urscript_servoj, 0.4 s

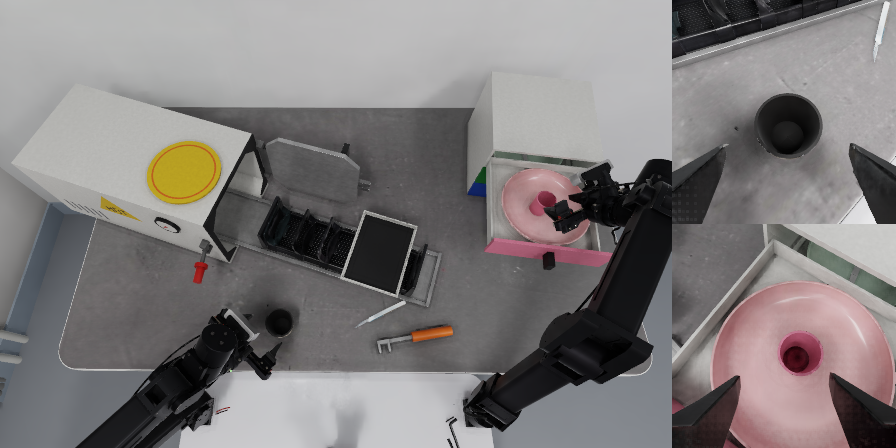R joints -35 104 108 -73 -32 -55, 388 -459 243, 53 24 -82, 44 -90 2, 61. L joints -41 26 19 -37 -1 0, 154 164 91, 52 -48 -71, -67 -74 1, 86. Camera -3 3 982, 42 0 -91, 0 -100 0
servoj([-0.6082, 1.8122, 1.8912, -1.2665, -0.5580, -0.9603]) # right
rq_move(77) # right
servoj([-0.7190, 0.4465, 0.3329, -0.6446, -0.0124, 0.0056]) # left
rq_move(6) # left

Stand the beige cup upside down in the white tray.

servoj([-0.6663, 1.4881, 1.4752, -1.0763, -0.5655, -0.8225]) # right
rq_move(93) # right
rq_move(3) # left
